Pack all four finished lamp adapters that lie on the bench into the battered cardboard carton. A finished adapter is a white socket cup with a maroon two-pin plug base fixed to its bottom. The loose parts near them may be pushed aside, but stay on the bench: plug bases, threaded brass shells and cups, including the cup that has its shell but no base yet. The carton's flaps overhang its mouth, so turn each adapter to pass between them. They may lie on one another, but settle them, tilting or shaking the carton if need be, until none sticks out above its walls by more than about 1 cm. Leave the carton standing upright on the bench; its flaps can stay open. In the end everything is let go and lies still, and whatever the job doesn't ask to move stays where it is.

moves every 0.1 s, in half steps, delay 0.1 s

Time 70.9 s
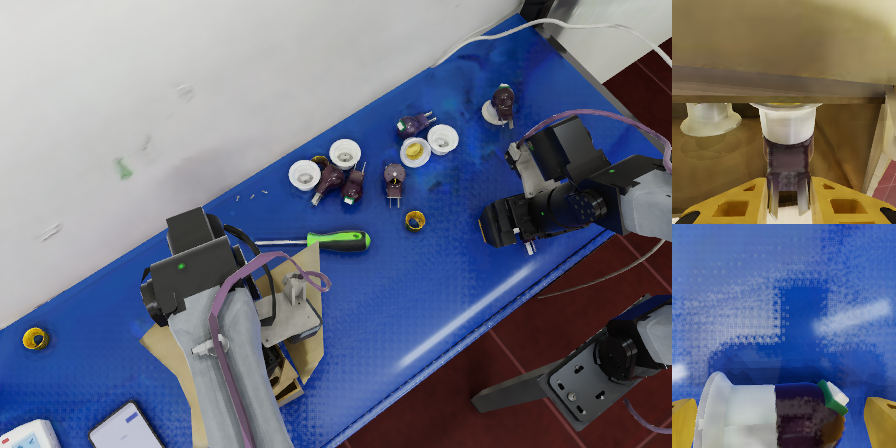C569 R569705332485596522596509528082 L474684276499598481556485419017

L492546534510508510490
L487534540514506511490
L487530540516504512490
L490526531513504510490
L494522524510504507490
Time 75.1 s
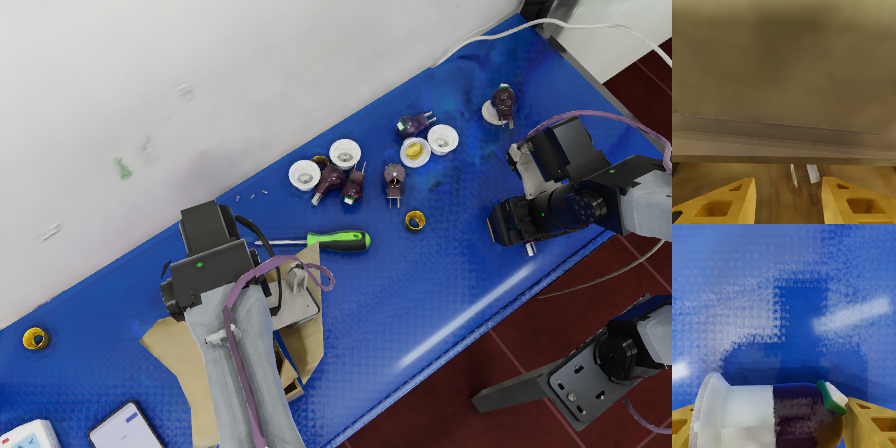C569 R570705331486597521596508528057 L471687285489599492552499415029

R497356494500502506490 L518394504508474494500
R473360497490510513490 L527416509515452487500
R450380492479518522490 L534432519524434481500
R405410493464528535490 L538442530530420474500
R368430497452536545490 L539442543534412469500
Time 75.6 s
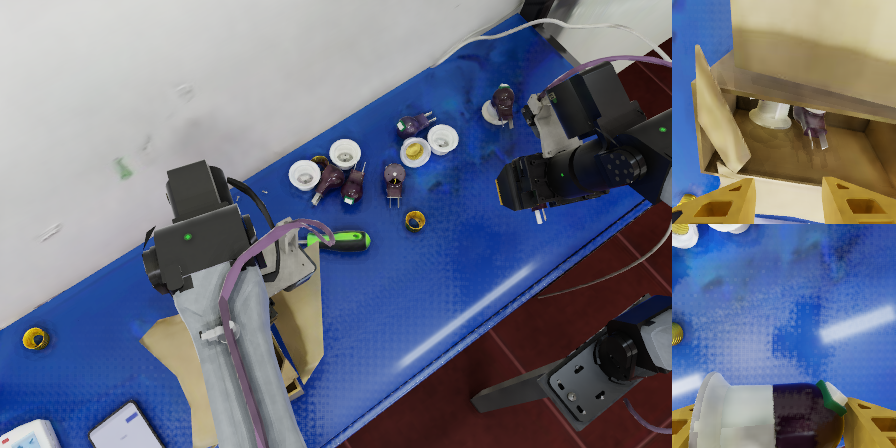C569 R564680336480595525596514523057 L472673291492600499568505427029

R344442499443542551490 L540436551539410465500
R330442499439546553490 L538430558540408463500
R324440491435548551490 L537426563540406458500
R320440484431546547490 L536418570541406456500
R320446473422544542490 L535410574542408452500
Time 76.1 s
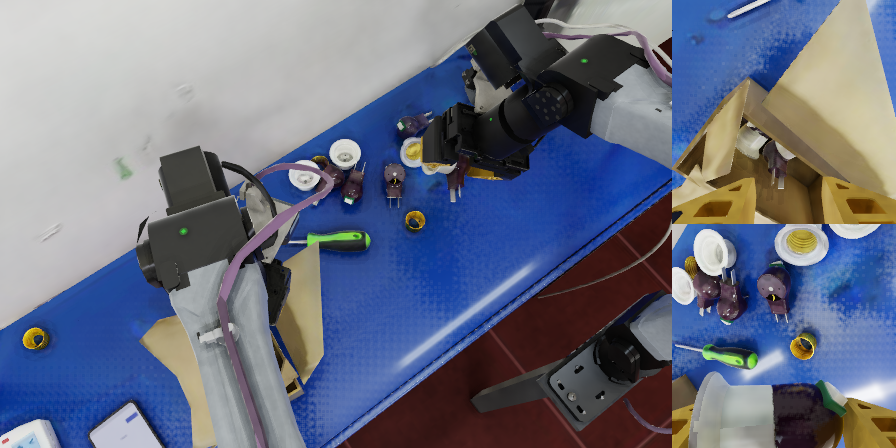C569 R535672339459591504591541491057 L477668298508599513596496472029

R321450466418542538490 L535404577542410449500
R330456455416538531490 L533396575541412445500
R343458448417534524490 L535388574538414442500
R378460454431526518490 L535388571538424442500
R413462461445518514490 L536392570538434445500
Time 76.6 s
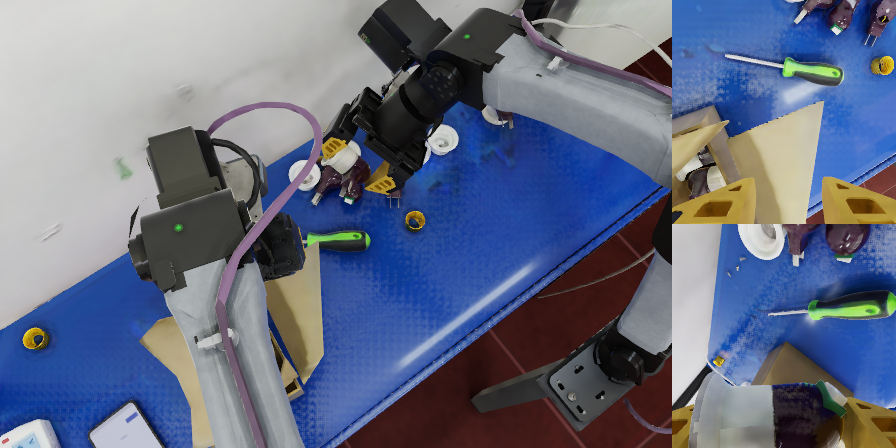C569 R503670335444580479577542452057 L482660307522592533593470522029

R451466473464512512490 L533412564540452455500
R473468482476506511490 L530428564541468465500
R480472486485502510490 L524442550539482476500
R480472489490498510490 L520452540532490484500
R481474491492496512490 L512452531528494491500
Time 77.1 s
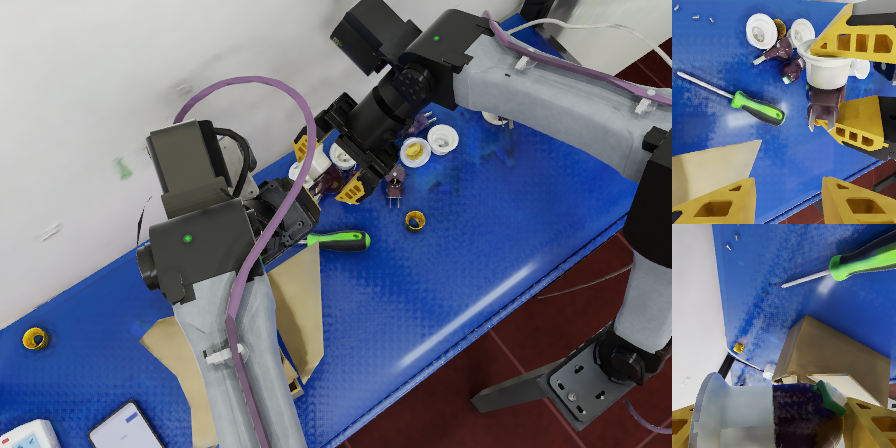C569 R497669332441575471572534439057 L486655315530581550576448539029

R481474491493496510490 L508448524525498494500
R481474491493496510490 L506450517523498497500
R481474491493496510490 L506450514521500498500
R481474491493494510490 L499462516518498501500
R483476489493494510490 L493472516514496502500
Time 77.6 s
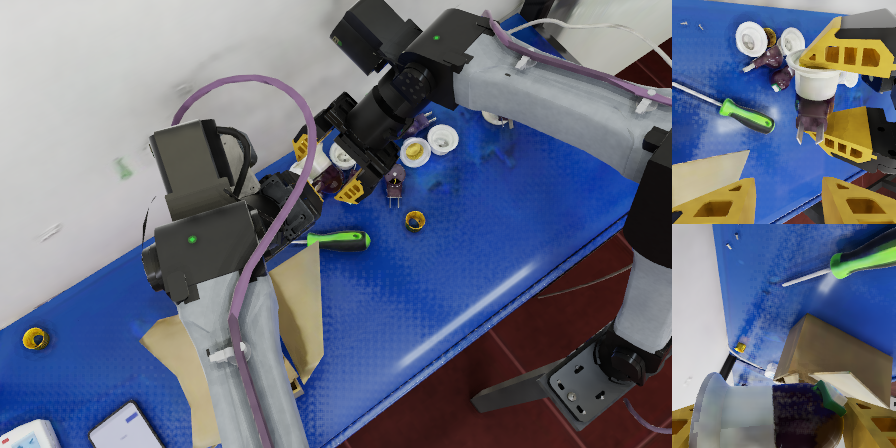C569 R496669332440575471571533439057 L487655317532579553573445539029

R483476489493494510490 L495472514514496502500
R486478489493494510490 L496472513514496502500
R486478489493494510490 L496472513514498502500
R486478489493494510490 L496470513514498502500
R486480489493494510490 L496468513514498502500
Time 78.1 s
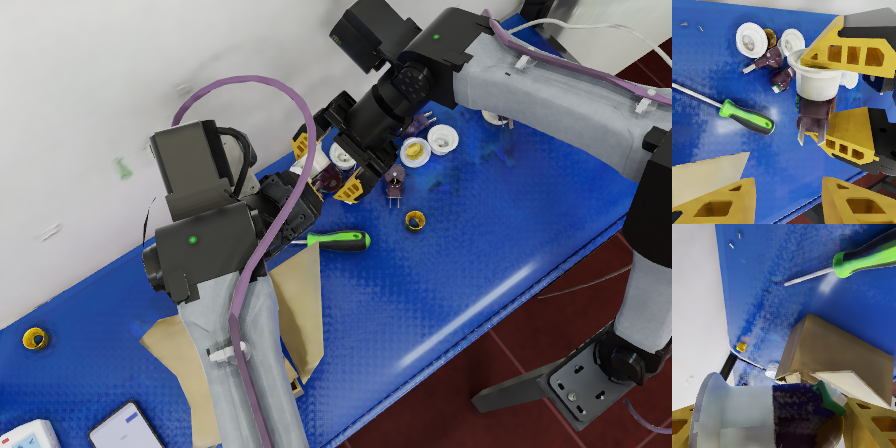C569 R496669332440575471571534439057 L487655317532579553573444539029

R486478489493494510490 L496468513514498502500
R487482490495496509490 L496468513514498502500
R488482492496496507490 L496468513514498502500
R488484492496496507490 L496468513514498502500
R487484493496496507490 L496468513514498502500
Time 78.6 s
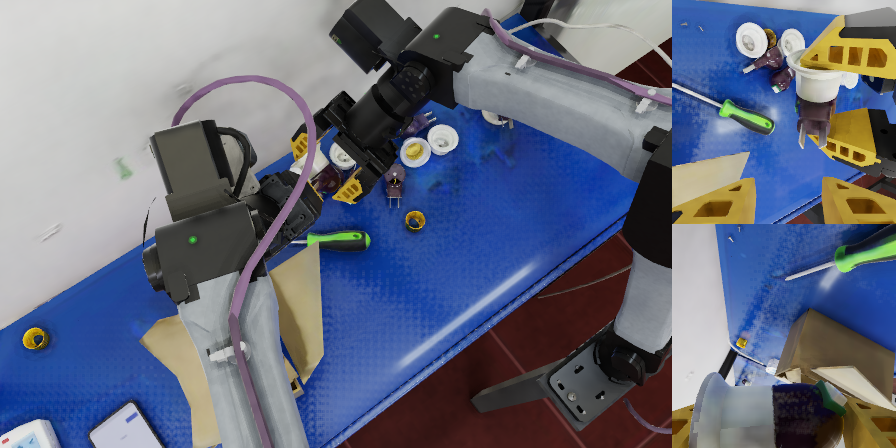C569 R496668331439574470571534439057 L487655317531579553573444539029

R489484495496496507490 L496470513514498502500
R490484493496496507490 L497472509511498503500
R490484493496496507490 L499476504509498503500
R487484493496496507490 L500482503
R489484495496496507490 L499484501
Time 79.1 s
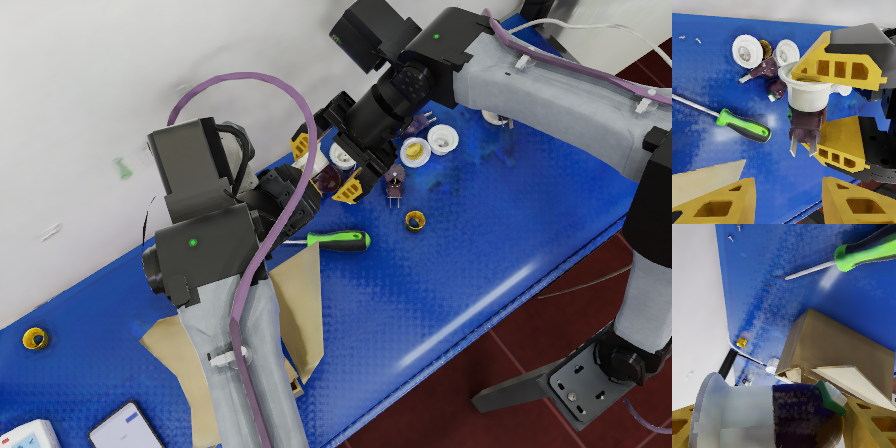C569 R496668331439574470571534439057 L486653319530577556573443538029

R489484495497496506490 L499484501
R489484495497496506490 L499484501
R490484493497496506490 L499484501
R490488493496496504490 L499484501
R491488492496496504490 L499484501
R491488492496496504490 L499486501
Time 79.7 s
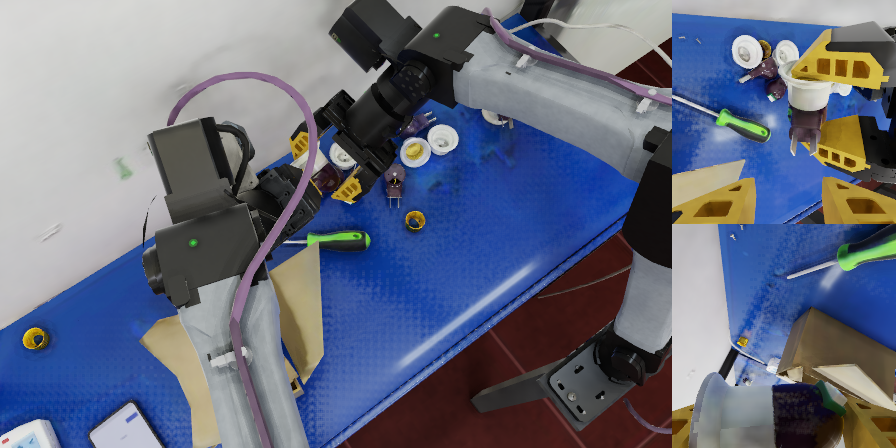C569 R495668332439573470571535439057 L486653318530577556573443538029

R491488492496496504490 L499488501
R491488492496496504490 L499492504
R491488492496496504490 L499496504
R491488492496496504490 L497496503
R491488492496496504490 L499496504
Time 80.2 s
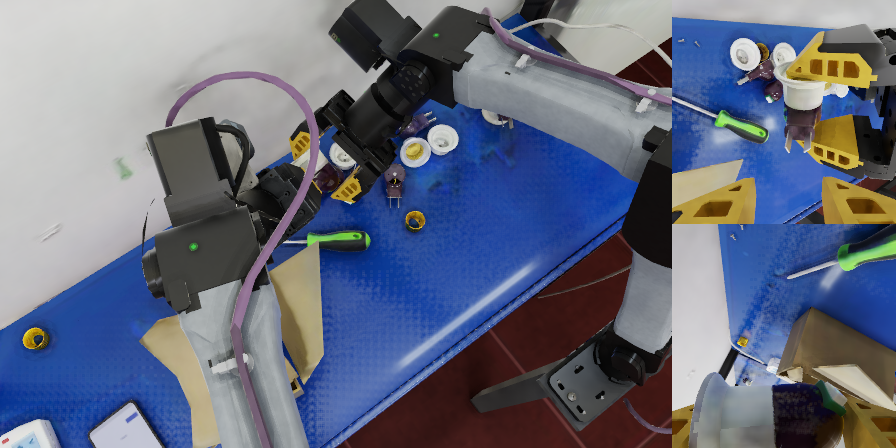C569 R495667332439573470571535439057 L486652318530576557573443537029

R494488492496496504490 L499496504
R497494492 L497496503
R500498494 L497496503
R501500496 L499496504
R501500496 L497496503
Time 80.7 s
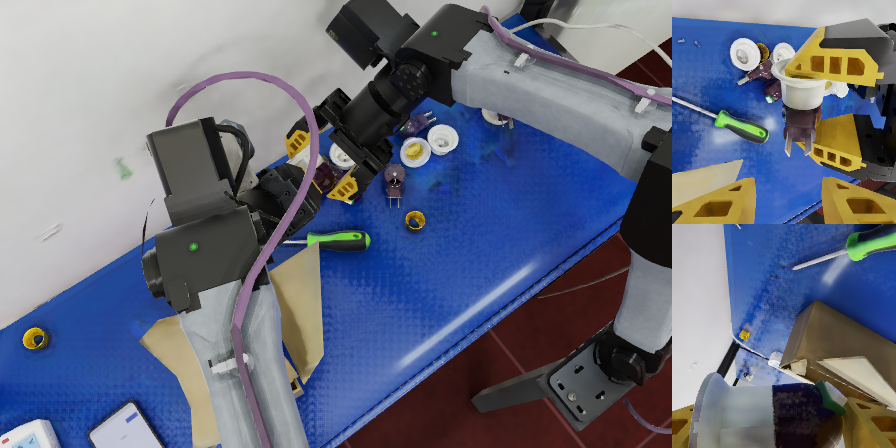C569 R494666331437572469571536439057 L486652318530576557573443537029

R503500497 L499496504
R503500497 L499496504
L497496503
L497496503
L497496503
L499496504
L497496503
L499496504
L497496503
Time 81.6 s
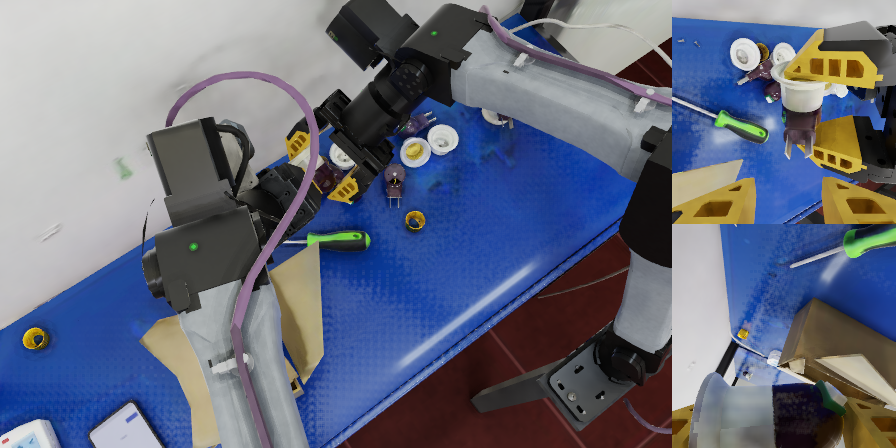C569 R494666331438571468571535439057 L486652318530576557573443537029

L497496503
L500500506503500500517
L500502508503500500517
L505508515507498498509
L509518520508498497500
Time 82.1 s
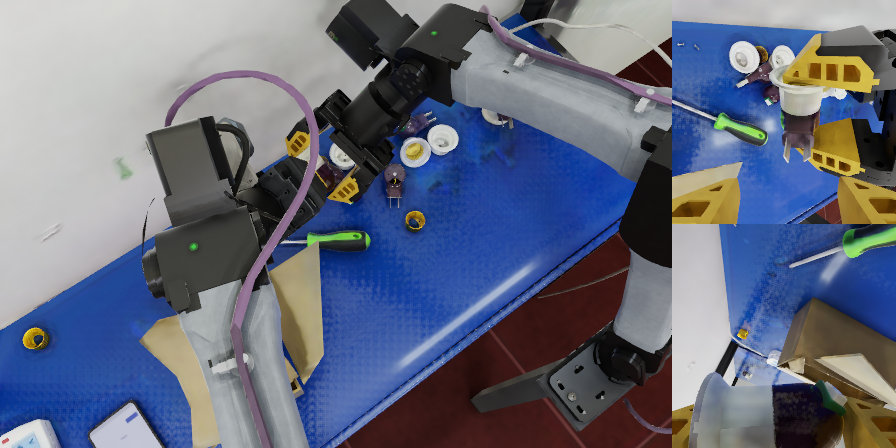C569 R494666330438571468571535439057 L486651319530575559574443536046

L516530524511498494500
L518534528514498494500
L519530529517498494500
L519520529518498492500
L516508526517498494500
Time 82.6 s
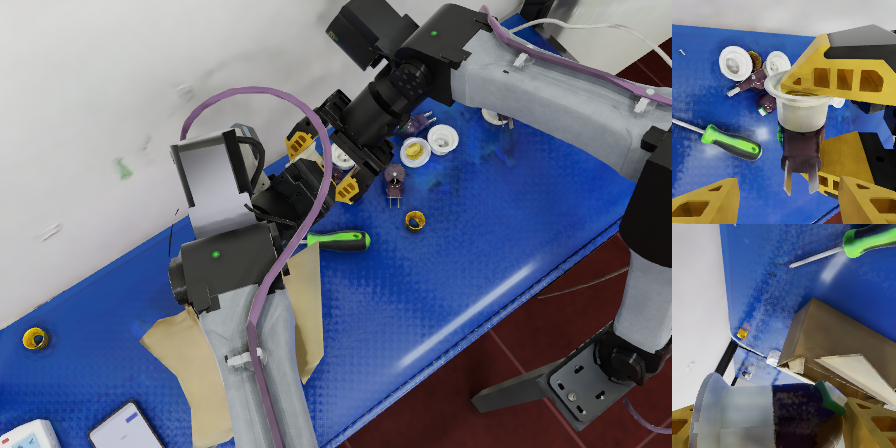C569 R494666330438571468572535439057 L489658323530572563572439535046

L513502521515500495500
L509498514511500497500
L507498507507502496500
L507502501
L510506495
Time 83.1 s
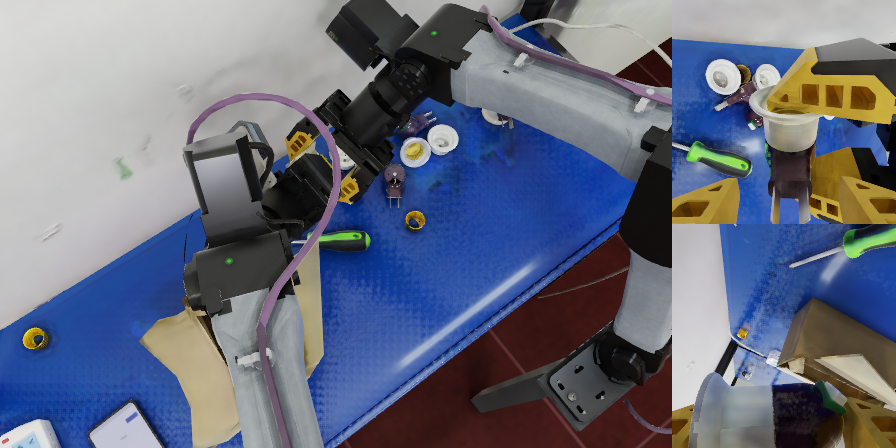C569 R494666330438571468572535439057 L490658326530567568571437532046

L510508495
L508508494
L508506497
L508506497
L508506497
L508506497
L508506497
L508506497
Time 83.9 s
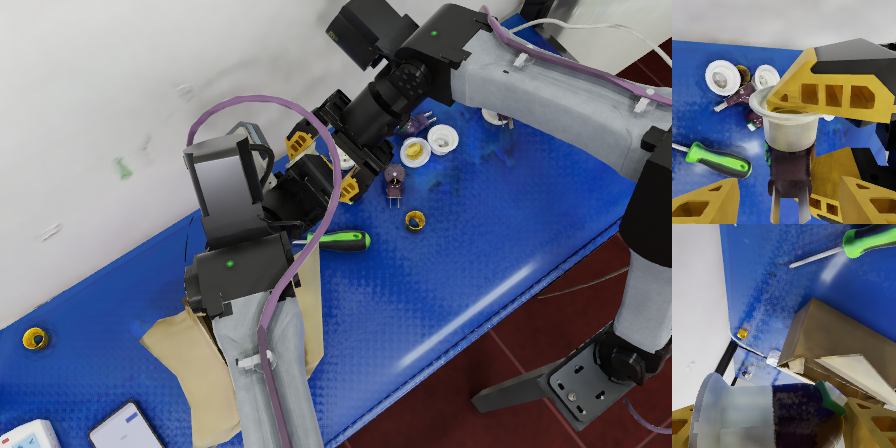C569 R494666330438571468572535439057 L490658325530567568571436531046

L507506496
L506504497
hold
hold
hold
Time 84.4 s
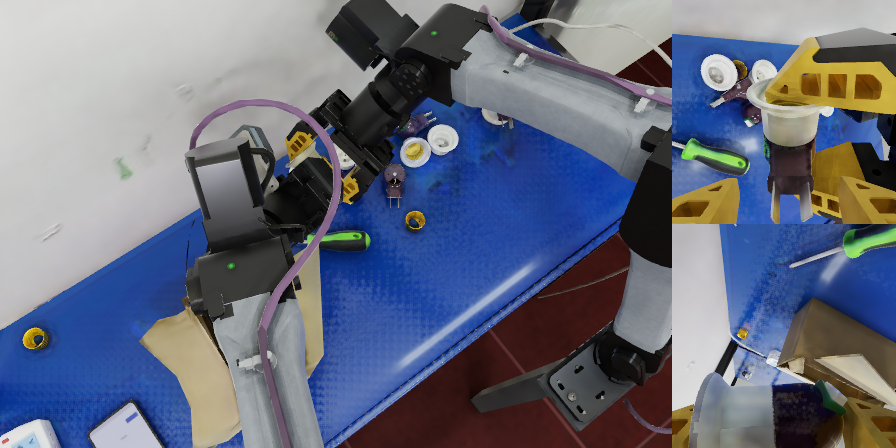C569 R494666330438571468572535439057 L491659325532566568570435531046

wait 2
L500500500500500500460
L500500500500500500460
L500500500500500500476
R500500500 L500500500501500501479
L500500500501500501479
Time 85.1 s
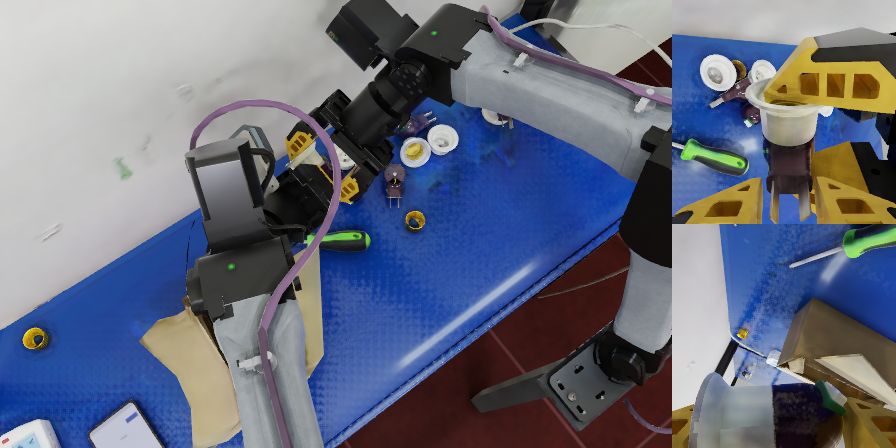C569 R494666331438571468572535439057 L491659325532566568570435530022

L500500500500500500479
hold
hold
R500500500500500500514
R500500500500500500505
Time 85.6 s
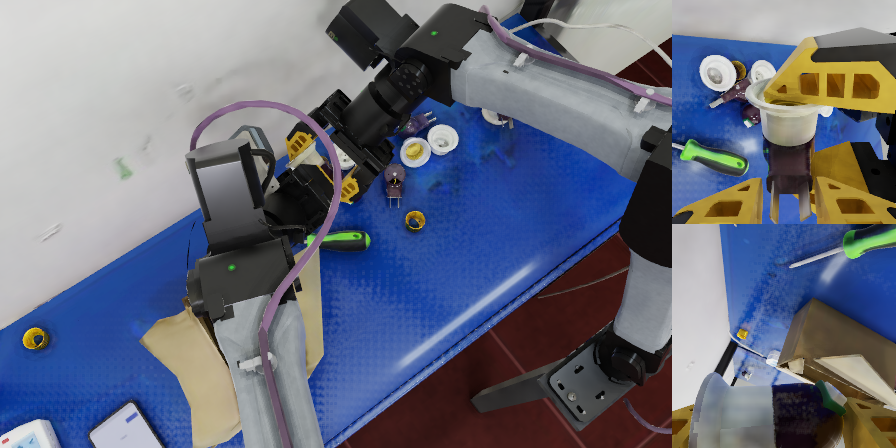C569 R494666331438571468572535440057 L491659325532566568570435530022

hold
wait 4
R503500500
R504498501
R519484509
R533472517503500500500
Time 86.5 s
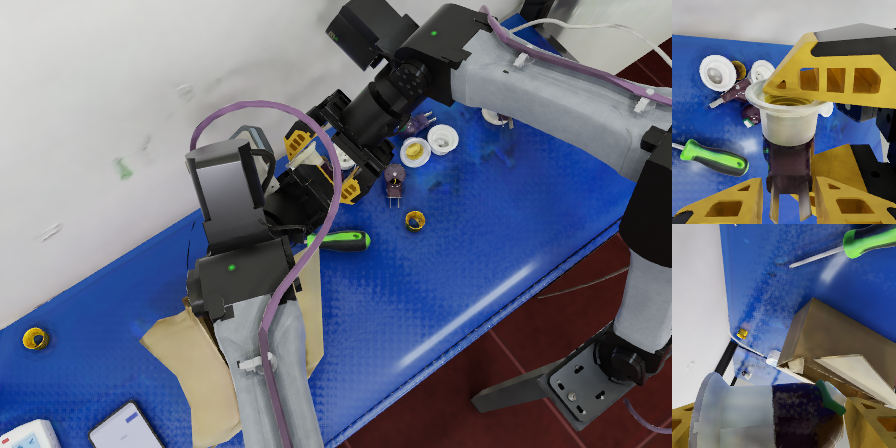C569 R494666331438571468572535440061 L491659325532566568570435530022

R565470539515498495500 L496500496497500503490
R591476558527496492500 L493500490494498503490
R616496582543488483500 L476498470483496512490
R632512597556484476500 L460496452472494518490
R643522602563476468500 L442492418457494528490
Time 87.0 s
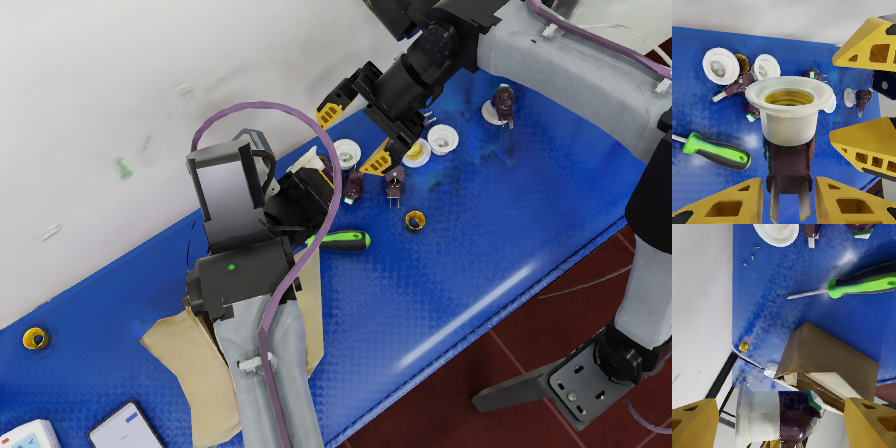C569 R506666342440576474573538444061 L491660323531569566570437533022

R649530602565472463500 L426494392446494537490
R656536597561466456500 L422510352429498540490
R658542594557462452500 L426524322418504541490
R665550587547460445500 L439534302412512535490
R669558583539458441500 L447536294408516531490
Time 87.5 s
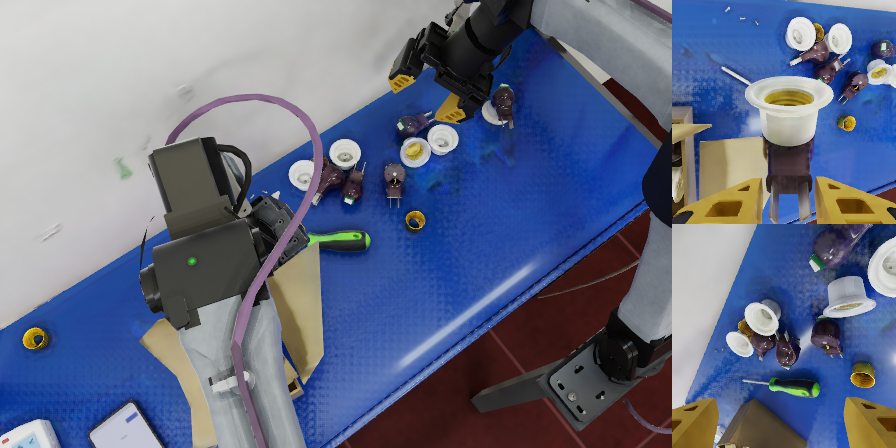C569 R532671364458590496586539468061 L480657306515589543579463549022

R672572580529456437500 L462534316420518524490
R673580578522454433500 L473526342431520518490
R652578569517458439500 L481518386452516513490
R629568561514462444500 L489520415462512508490
R586548546512470459500 L494518437470506505490
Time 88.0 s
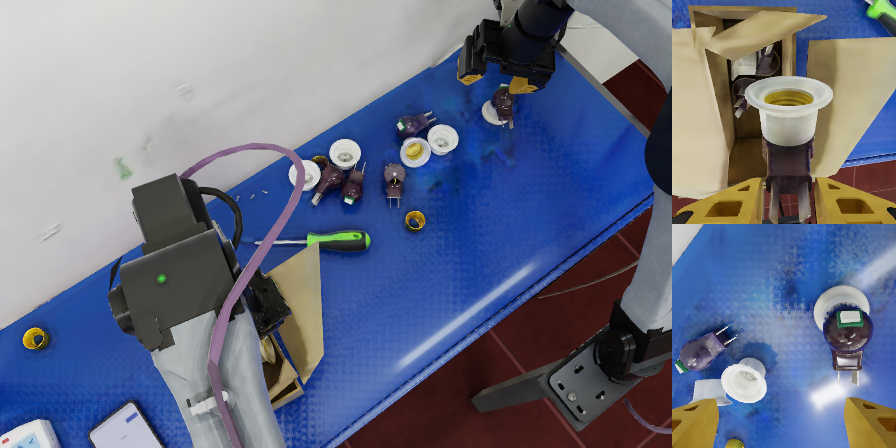C569 R560685379486599503599514492061 L474662284506599511586489550022

R558534538510480469500 L494516448476504502490
R535516527511488477500 L494512453479502502490
R525506521511492483500 L496512455479502502490
R520502516510496487500 L496510455480502501490
R519500512507498487500 L497510456480502501490
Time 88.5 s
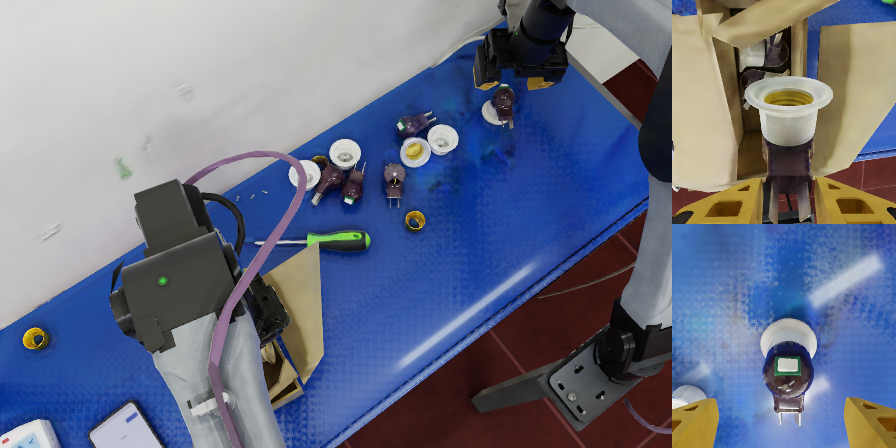C569 R567690383497600505600503503061 L474663283505600508587491549022

R513492501503500491500 L497510456480502501490
R507484490500500494500 L497510456480500501490
R507484490 L497510456480500501490
R508486491 L497510456480500501490
R510486493 L497510456480500501490
R510486493 L497510456480500501490
